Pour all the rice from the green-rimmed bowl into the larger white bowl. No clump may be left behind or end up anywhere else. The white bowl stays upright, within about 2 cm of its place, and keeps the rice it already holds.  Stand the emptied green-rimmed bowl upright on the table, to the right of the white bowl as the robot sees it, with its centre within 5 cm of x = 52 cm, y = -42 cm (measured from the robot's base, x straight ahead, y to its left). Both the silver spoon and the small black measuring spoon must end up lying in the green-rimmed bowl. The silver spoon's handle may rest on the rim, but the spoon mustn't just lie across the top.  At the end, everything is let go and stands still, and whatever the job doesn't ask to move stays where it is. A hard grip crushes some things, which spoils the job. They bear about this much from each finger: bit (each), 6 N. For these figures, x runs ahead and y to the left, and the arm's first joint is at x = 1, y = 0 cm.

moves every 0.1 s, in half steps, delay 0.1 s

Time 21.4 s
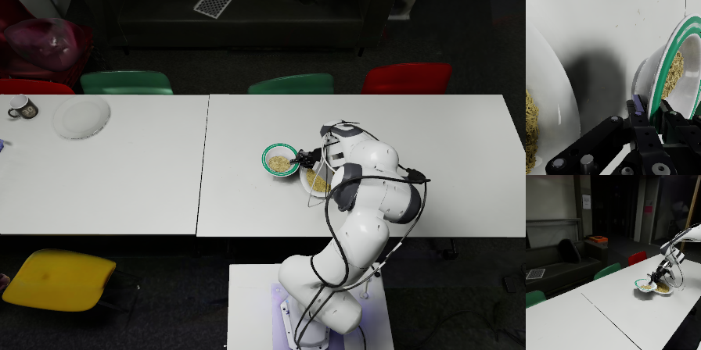C564 R531819420424564514438423515014e567691329

R652502466501504491490
R652502469501504491490
R653500471501504491490
R652496476499504484490
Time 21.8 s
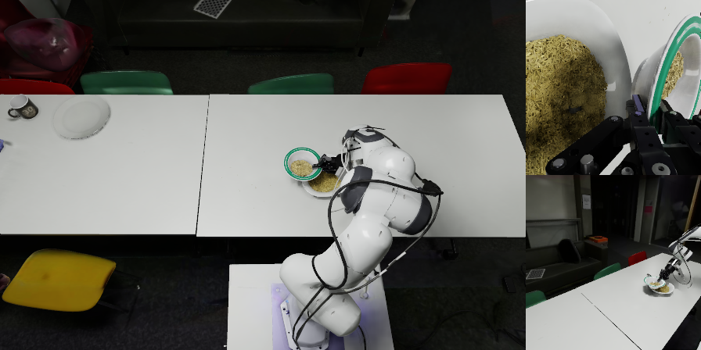C564 R555819414428567518436426520014e571689325

R649492476496502478490
R641484478493500465490
R635476476489500457490
R620468480484498450490
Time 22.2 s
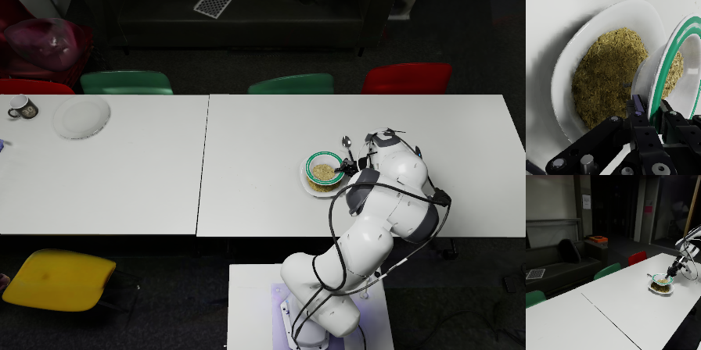C564 R577818409436575519429433523014e573688321

R610466483485498442490
R579468492484498440490
R556472498484498437490
R527476500484498437490
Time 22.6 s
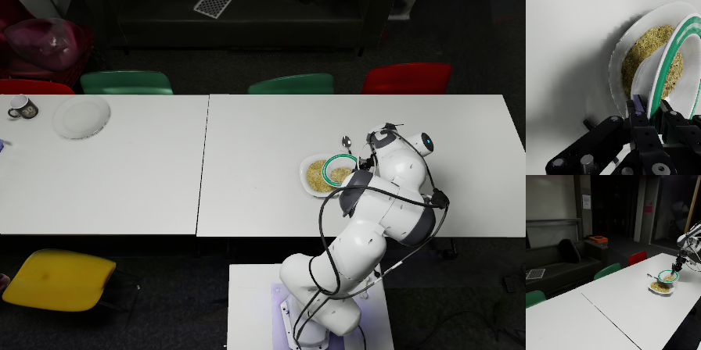C564 R593812405457590511415456528014e567683318

R512478501485498438490
R500476503487498439490
R495474504487498439490
R490474507489498443490
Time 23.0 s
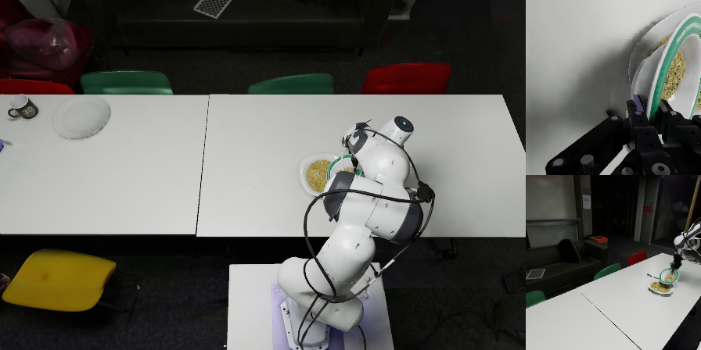C564 R594808405485599501406486530014e558678316

R487474511491498447490
R484476516494498454490
R483478517494496457490
R483478517493496458490
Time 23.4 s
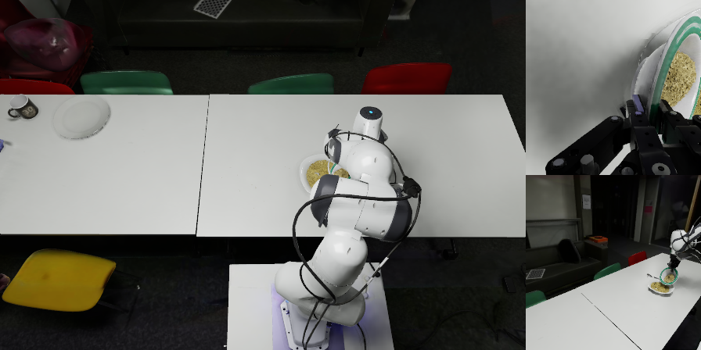C564 R591804405511599494406513531014e550676315

R482478514490496459490
R480478515489496460490
R479478519491496461490
R478478524491496461490
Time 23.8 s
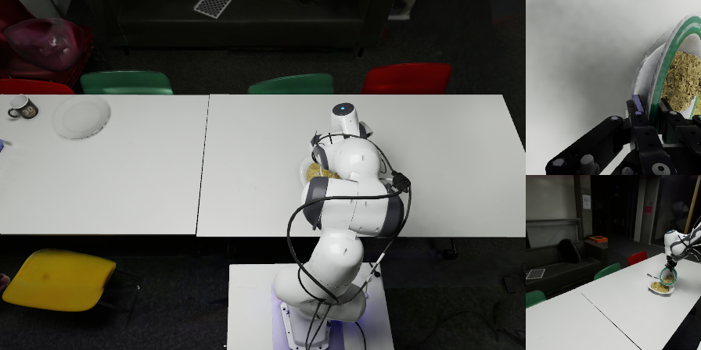C564 R587802405530595489410532529014e546675315

R479478529491496461490
R480478532491496461490
R479482537491496461490
R477490540489496460490
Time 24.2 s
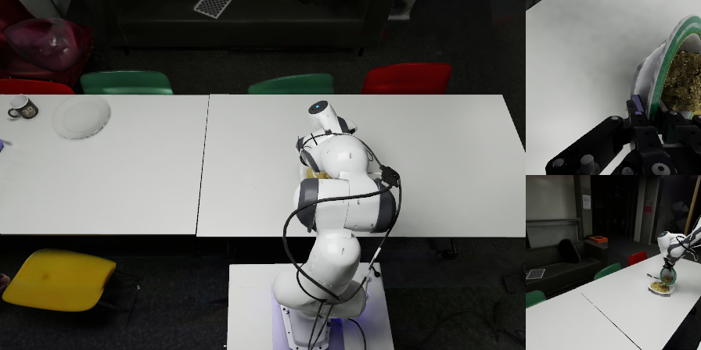C564 R582798405547587484417549527014e542675317

R474496540487496459490
R469500544486496458490
R466502547487496456490
R465504549487494459490
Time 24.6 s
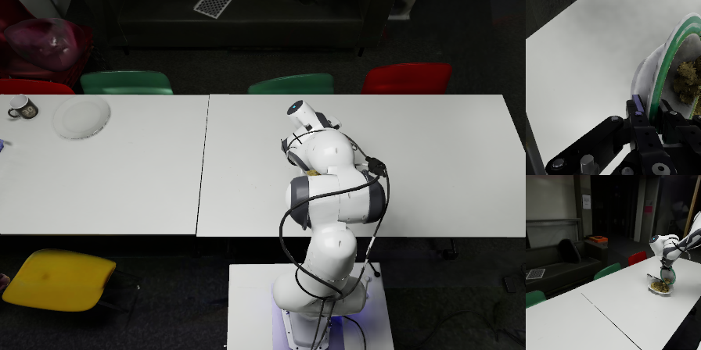C564 R578795406562575479429566524014e538678321

R464506548487494459490
R476508544491496471490
R487510540494496481490
R497510535497496490490
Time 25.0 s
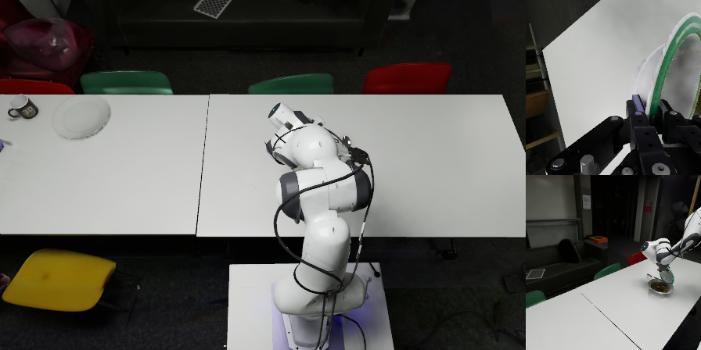C564 R572794408574563476441578520014e533682328

R502506531497496493490
R502506528499494494490
R502506528498494496490
R498510523498496496490
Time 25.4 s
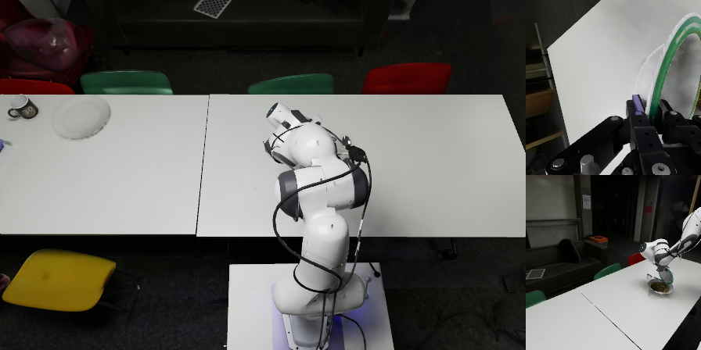C564 R573794410576561476442579520014e532684330

R497510515
R496506509
R498500503
R500496500
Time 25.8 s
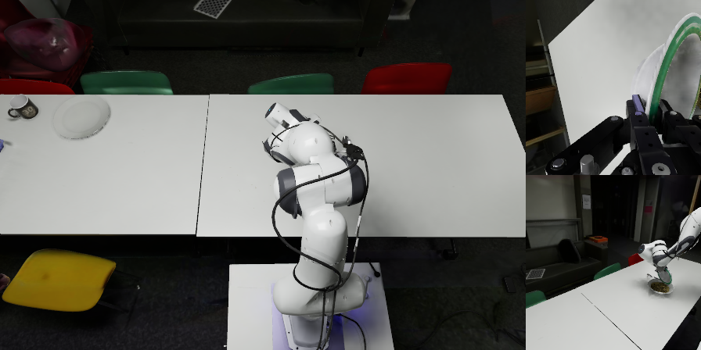C564 R572796412577560476443580519014e532686332

R501494498
R504494498
R502496497
R502496497
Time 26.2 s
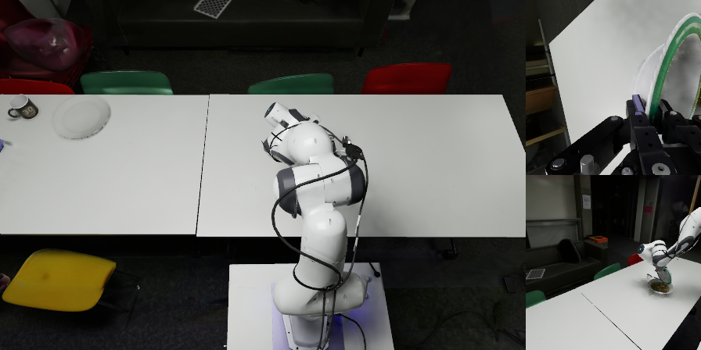C564 R572796413577559476444580519014e532686333

R500498497
R500498497
R500498497
R500498497
R517498490504500515490
R534498483509502529490
R562504471519506553490
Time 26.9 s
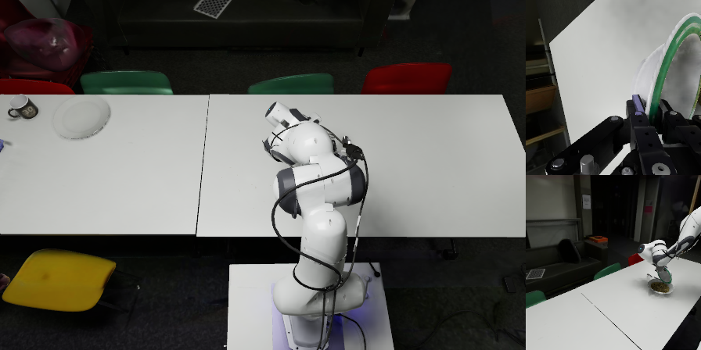C564 R574795413575562477441579519014e534684330

R583506459526510570490
R601508451533514578490
R605510449538516581490
R601520454542518579490
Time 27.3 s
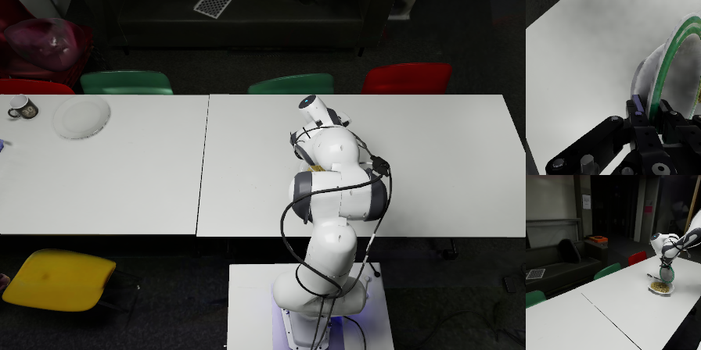C564 R589796409546587482419550531014e543678321

R595528462544520576490
R596538472548524571490
R600546483549528566490
R607554490548532564490
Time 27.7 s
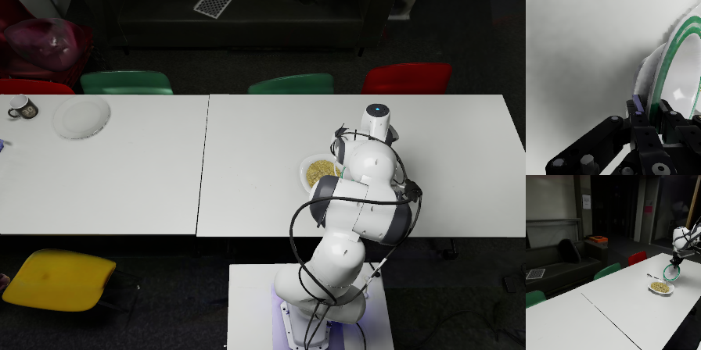C564 R603800403511599497412512546014e552675314

R615560501549534562490
R621568510549536562490
R627570519549536562490
R627578522548536564490
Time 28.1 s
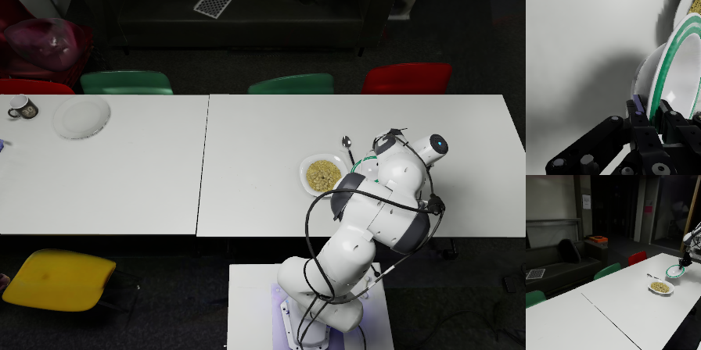C564 R620806399480596521424471558014e564679313

R630582524548536564490
R622594525544532556490
R613604524541530549490
R593606524535526537490
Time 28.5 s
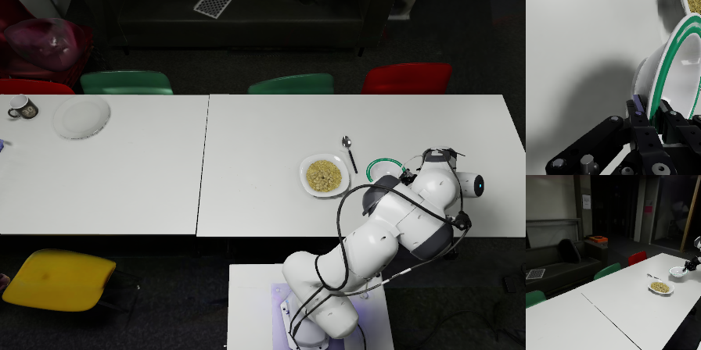C564 R637818397460579546446439559014e584692315

R576604524529522528490
R552580527521516519490
R531556529514512512490
R519532528509508509490
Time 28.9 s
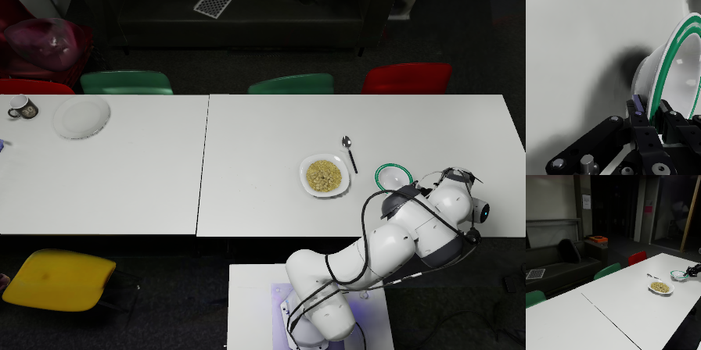C564 R646833396455568558459427555014e598707315

R514516525507508507490
R513508519505508506490
R512508514505508506490
R512508511505508506490
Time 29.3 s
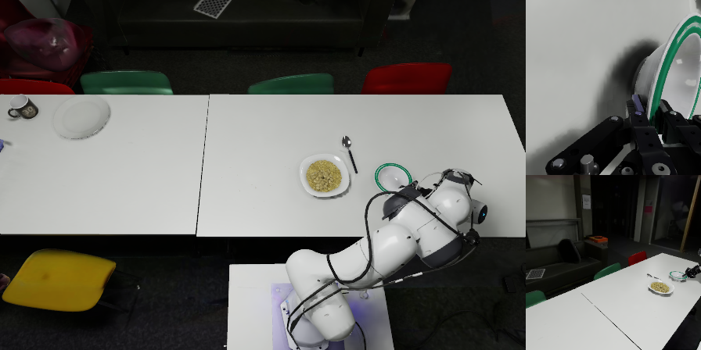C564 R647835398455567559459426554014e600710316

R510508510505508506490
R510508510504508505490
R510506510504508505490
R510506507504506505526
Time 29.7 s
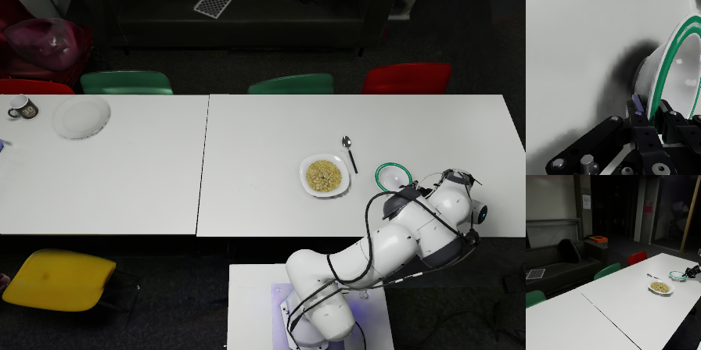C564 R647835399455566560460425553014e600711315

R507506505502506504526
R506504502500504503526
R502502501499502502517
R499500502499500502509
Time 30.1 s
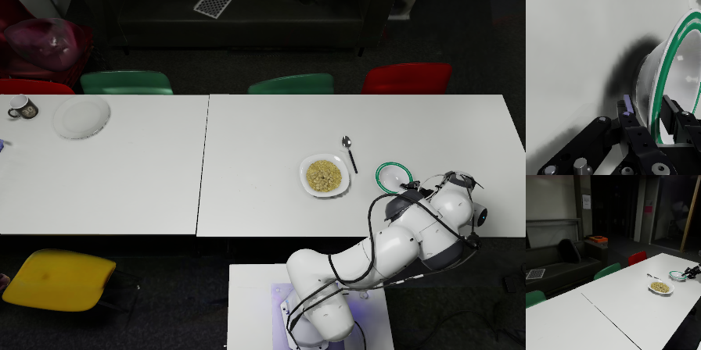C564 R649836399455564562463424553035e602713315

hold
hold
hold
hold
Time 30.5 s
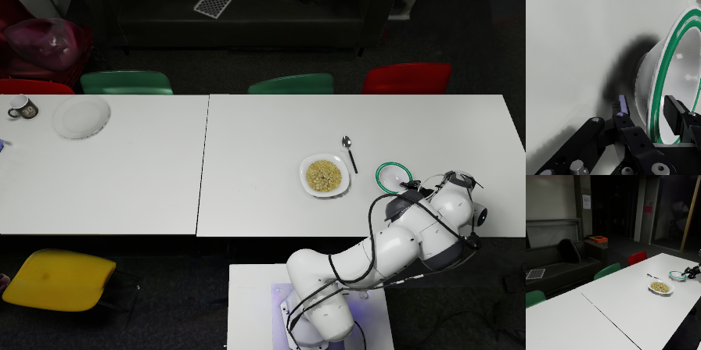C564 R649836400455564562464423553040e602713315

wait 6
R512482479
R524466463
R542432427496504499500
R553404398493508500500
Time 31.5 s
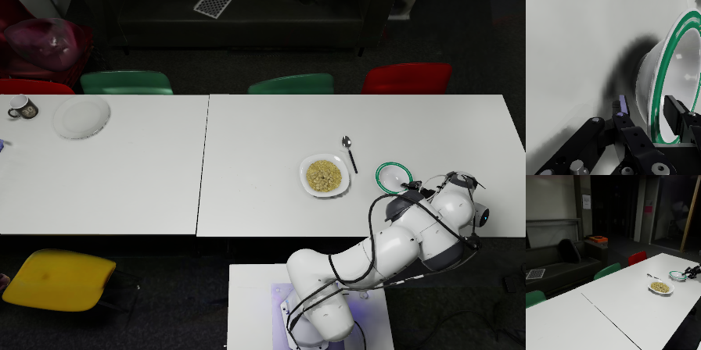C564 R650835398455564561464424553040e602712314

R525404378482526502500
R486418368469540505500
R438444373461550507500
R414464383455556508500
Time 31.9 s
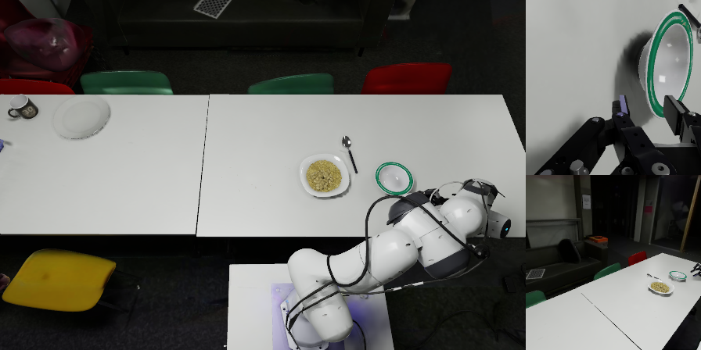C564 R658824382461569561473428564040e598702308

R402476389454560506500
R398478391453562504500
R402478389453562504505
R405476386456562503505
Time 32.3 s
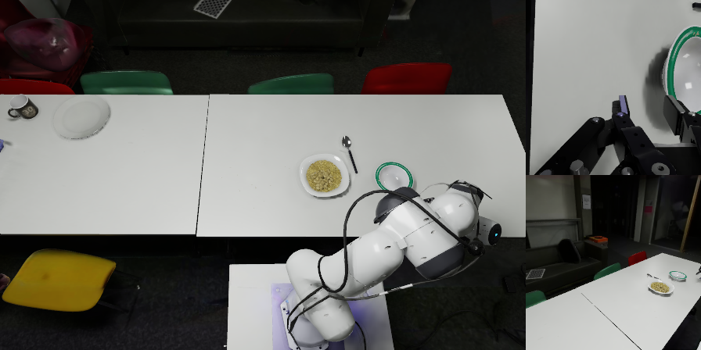C564 R648822368473580553497445583040e585687305

R407476382456562503506
R409476379453560504500
R408476381453560504500
R410476385454560502500
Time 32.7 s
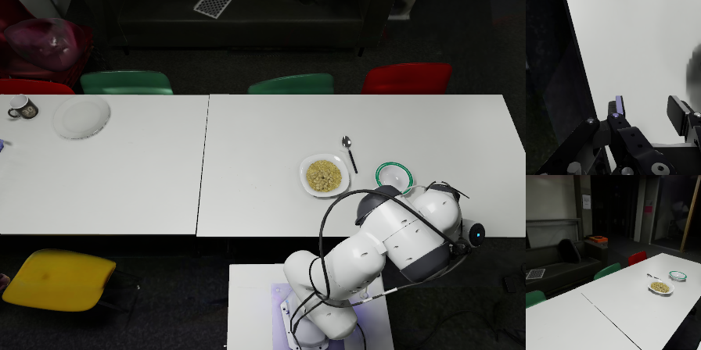C564 R636820351484592536530469590047e570676300

R411476387457560501500
R412476389459560503500
R412478389459560503500
R414478393460560501500
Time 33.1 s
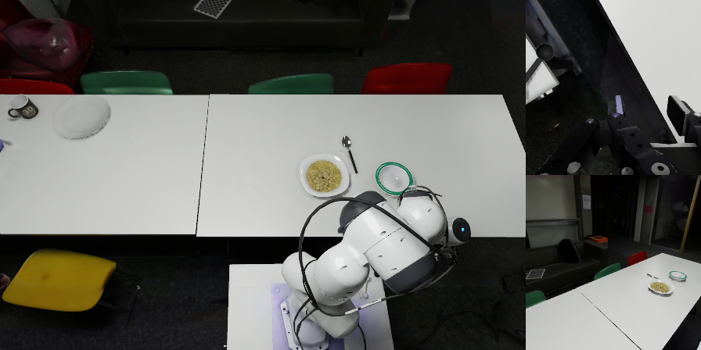C564 R626818337488597519553490584047e560671294

R415478395460560501505
R414480400463558501505
R422480413469550502505
R433482425476542503500
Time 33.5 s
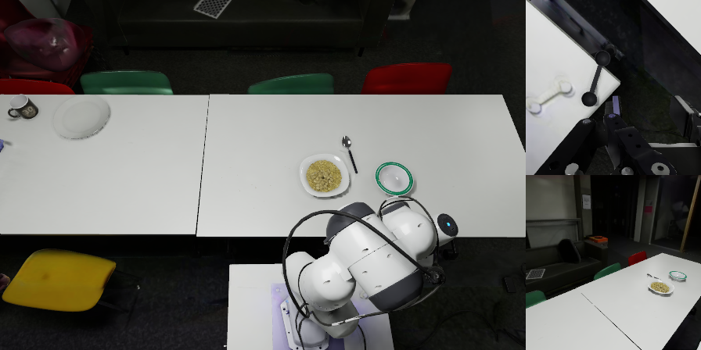C564 R616817322489599500576509564052e551668287

R453484452486526502500
R467490474493514500500
R478494487
R480496493
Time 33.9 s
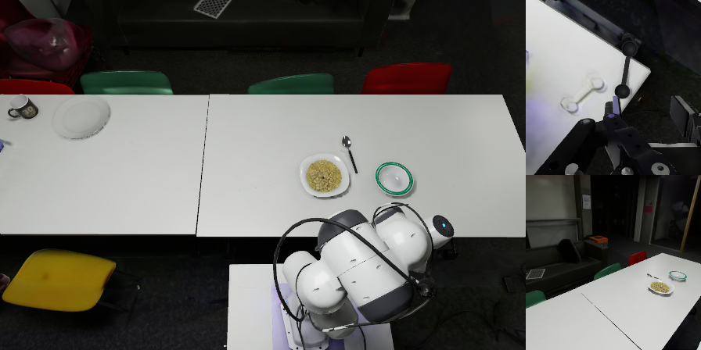C564 R612815315487599493584515552053e546667283

R480496493
R483496493
R485496494
R489496495
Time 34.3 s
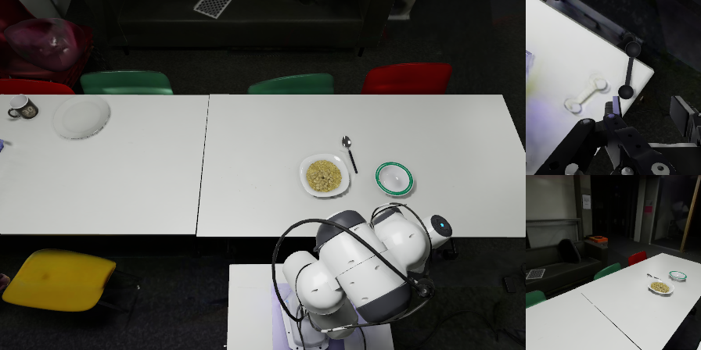C564 R610815315487599493585515551053e545667282

R494496498
hold
hold
hold
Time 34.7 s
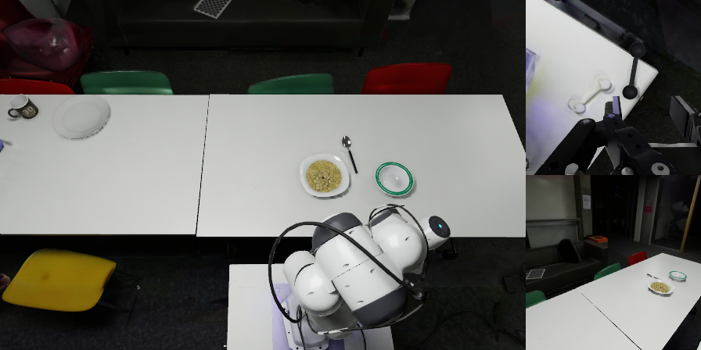C564 R609814314488599493585514551053e543667281

hold
hold
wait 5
R498522499501506498489
R492542497501510496489
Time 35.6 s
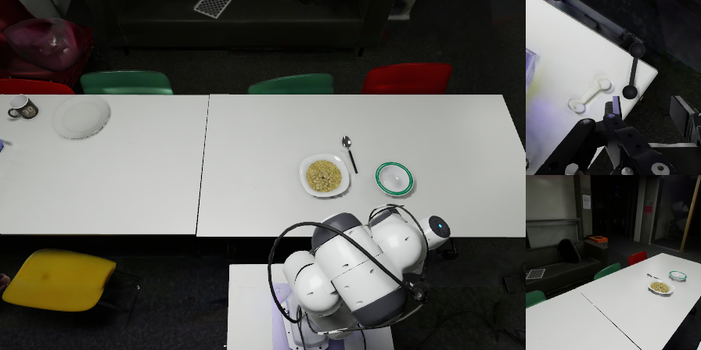C564 R609814314488599493585514551052e544667281

R486576495504518491473
R482602494505524486482
R481608496505520489480
R484602498503516492489
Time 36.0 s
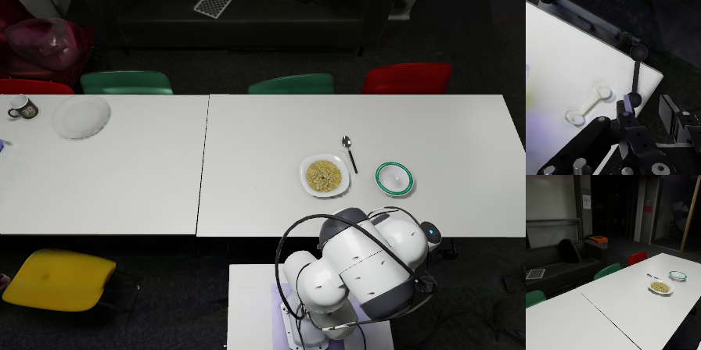C564 R607823313491599495589510545027e549667285

R493578503502510497500
R501558506502504497500
R508536506
R513522506
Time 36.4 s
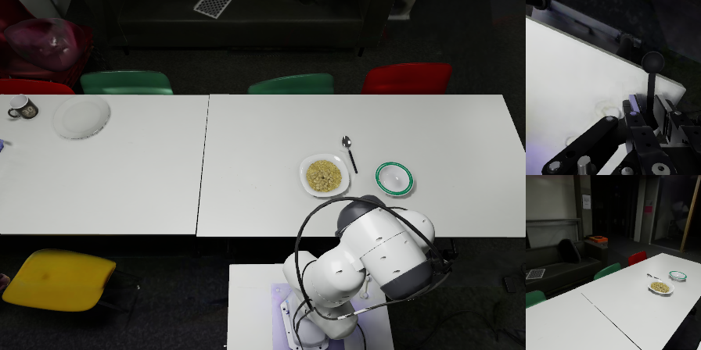C564 R604834312491600496591510540021e559670293

R514512508
R513510506
R513510506
R514508505
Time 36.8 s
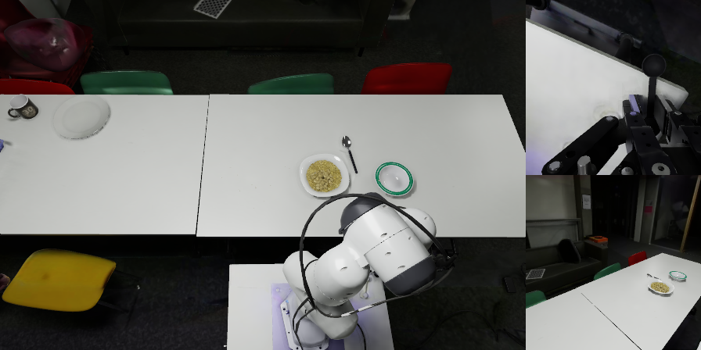C564 R604836313491600496591510540021e561671294

R514508505
R512508504
R512508504
R512510504
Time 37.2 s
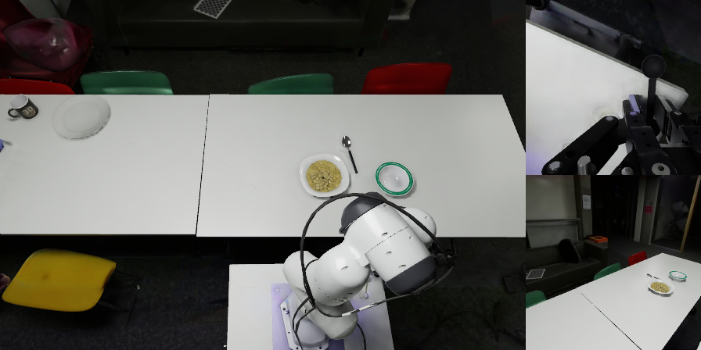C564 R604836313491600496591510540021e562672295

R512510504501500496479
R510510503501500496479
R510510503501500496481
R510510503501500496491
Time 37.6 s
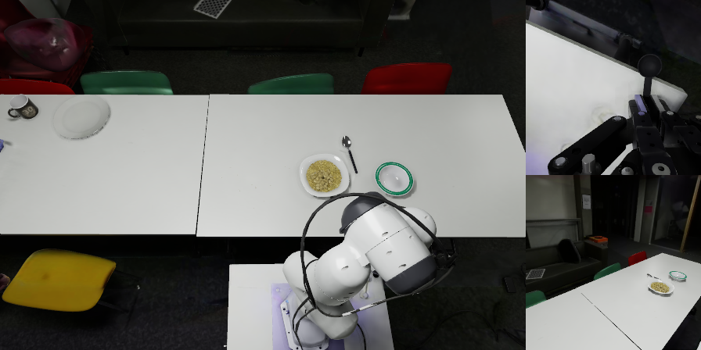C564 R604836313492600496591509540006e562672295

R509510501502500497495
R500500500500500500495
R500500500500500500495
hold
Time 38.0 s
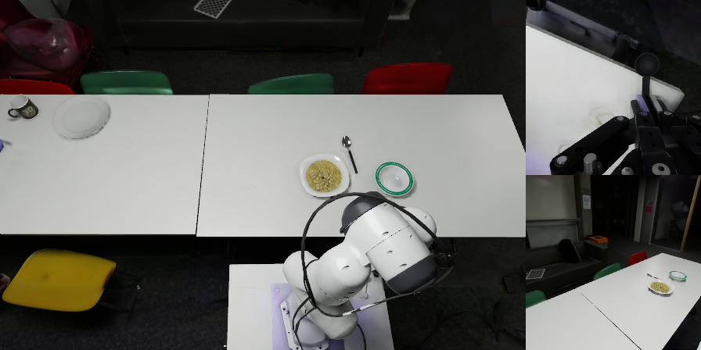C564 R605836313493600497591508540006e562672295

hold
R505474513
R512446528
R517420542
R521400547501500498495
R512416531
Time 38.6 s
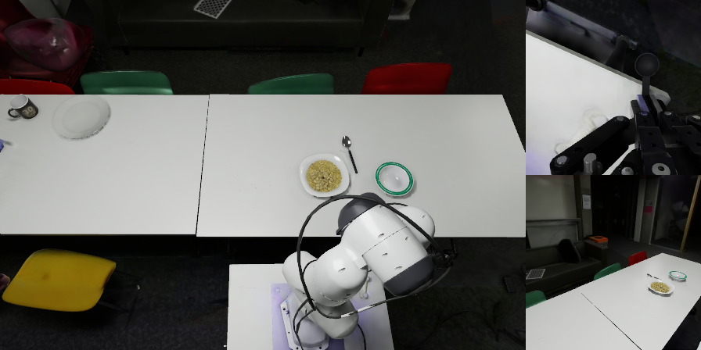C564 R607832318492600496591509541006e559671294

R504440512
R497464498
R493480493
R491486491
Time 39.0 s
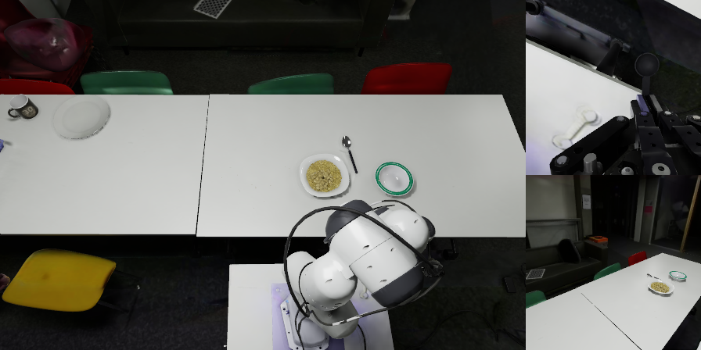C564 R609825321494600497591507542006e552668289

R492488494
R493490495
R494494498
R496496499
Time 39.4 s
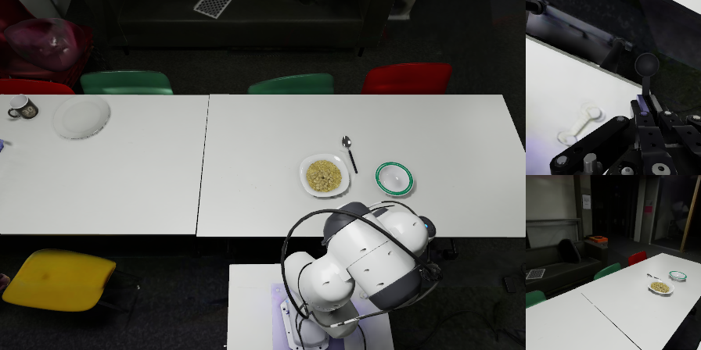C564 R608823320493600496591508541006e551668287

hold
hold
hold
hold
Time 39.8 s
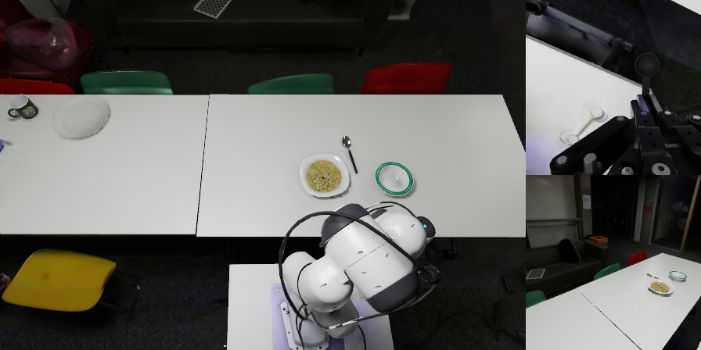C564 R607823320493600497591508541006e550668287

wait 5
R511500525500490500495
R522500552500480500495
R540496599499460502495
R555496637499442504495
R567500665499432504495
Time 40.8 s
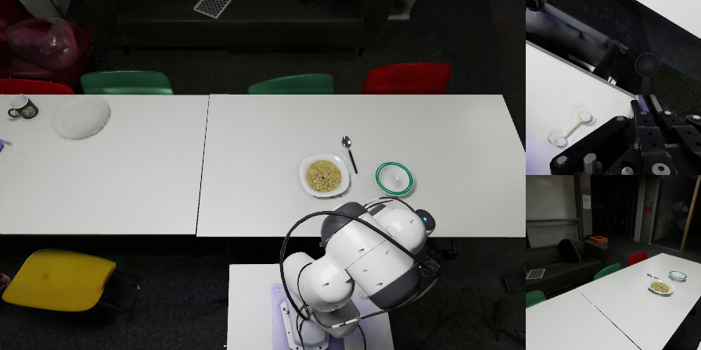C564 R610821328495600497586506550006e551668289

R573506677498428506495
R574512683500426507495
R575514684500424507495
R575514684500424507495
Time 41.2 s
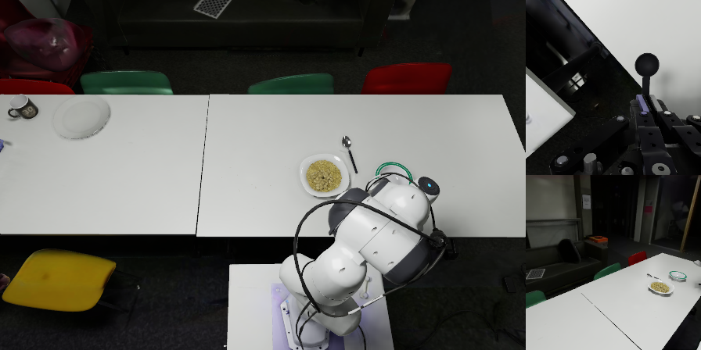C564 R619818352496600495563506577006e558672300

R577514685500424507495
R577514685500424507495
R578514688500424507495
R576516689500424507495
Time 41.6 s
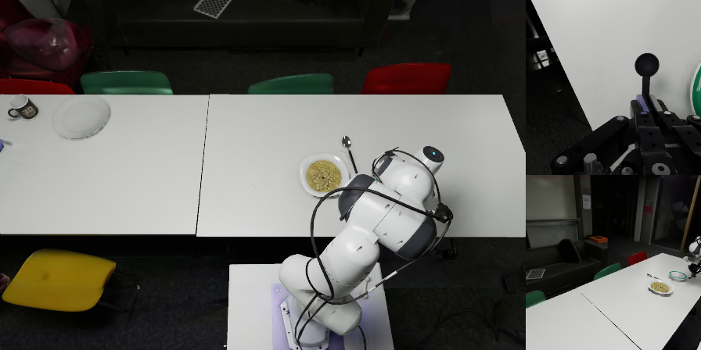C564 R629816377497600494530507595006e567680313

R576520689500424507495
R563556660500438507495
R552590630500450507495
R536618584500468507495
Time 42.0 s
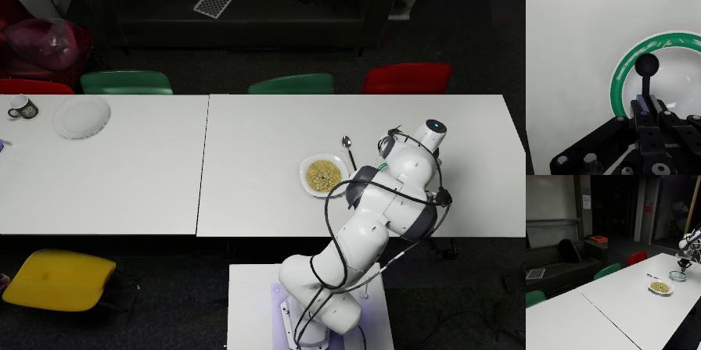C564 R638817400498600492497508600006e575692325

R522626552501480506495
R516602533502490504495
R512574528503492502495
R510544527506494502495
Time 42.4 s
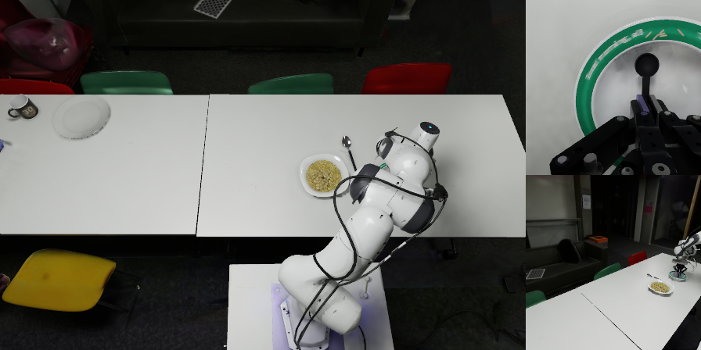C564 R640833405497599489488510599006e581704333

R510528527507494500495
R509518526507496500495
R505516523507496500495
R507514522507496500495
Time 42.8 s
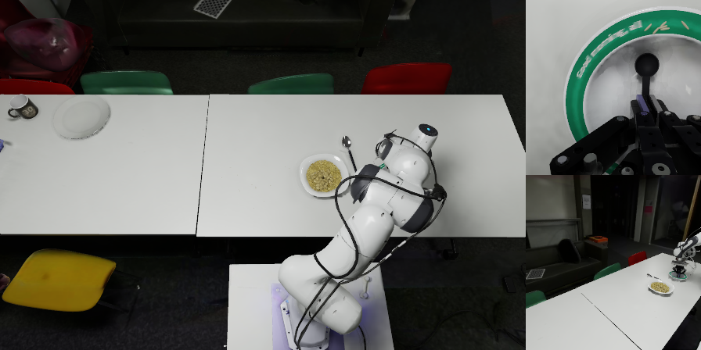C564 R641836406497599489487510599006e582707334

R505514521506496502495
R505514521506496502519
R505516521504496501519
R502514518504496501518
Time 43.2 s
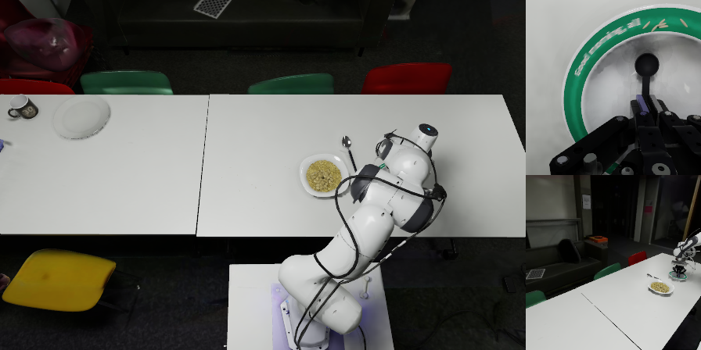C564 R641837407497599490487510599010e582708334

R500512514504498501509
R499506509
R498500506
R499496502
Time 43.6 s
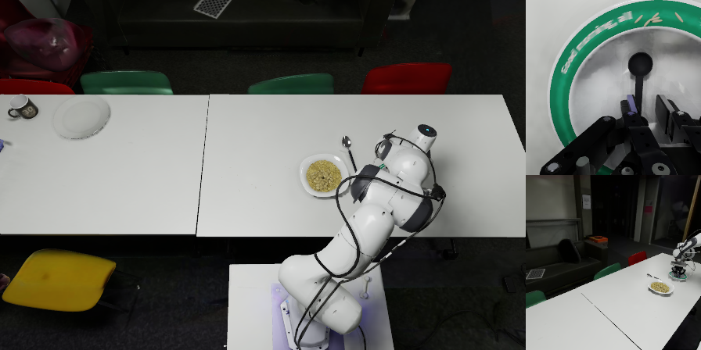C564 R641839409497600491485508599025e583709335

R497496500
R497496498
R497498498
R498498496
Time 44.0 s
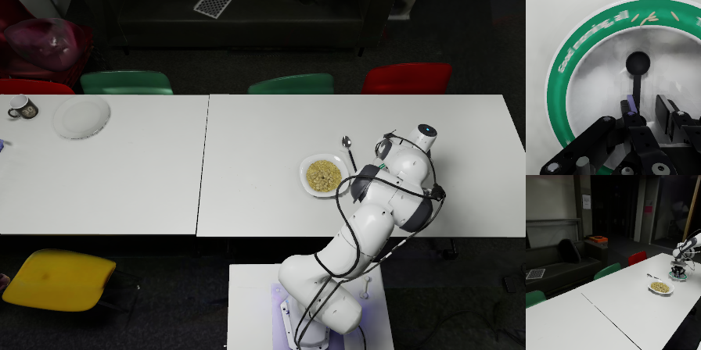C564 R641839409497600492486508599025e583709335

R498498496
R498498496
R498498496
R498498496
R498498496
R497472498
R497448498
R494402498499496502500
R486364495499492502500
